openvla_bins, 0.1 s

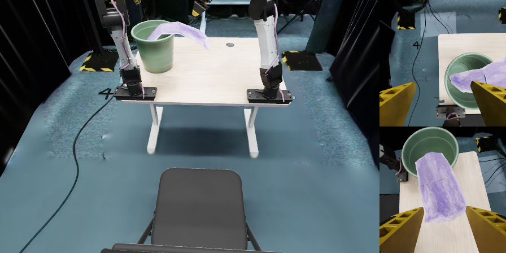R 28 -545 1099, -55 52 65, 15 -71 69, 73. L -293 -571 1075, 6 22 97, 100 2 -6, 94. Camera 1383, -2 -66 -75

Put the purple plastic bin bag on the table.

124 130 129 129 125 125 196 128 128 128 128 128 128 255
